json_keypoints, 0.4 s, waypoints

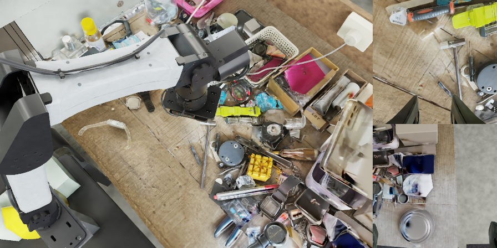R 271 -316 313, 46 1 -89, -1 -100 -2, 98. L 366 187 114, 8 3 -100, 48 -88 1, 30. Camera 151 -11 759, 27 27 -92, 70 -71 0
{"right": {"points": [215.9, -317.5, 419.6, 271.1, -256.6, 314.1, 270.4, -374.8, 311.8]}, "left": {"points": [356.6, 183.3, 233.8, 378.3, 165.1, 114.5, 354.2, 208.9, 114.0]}}

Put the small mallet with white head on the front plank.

{"left": {"points": [374.6, 166.3, 211.9, 389.3, 151.1, 92.0, 365.4, 185.3, 92.0]}}
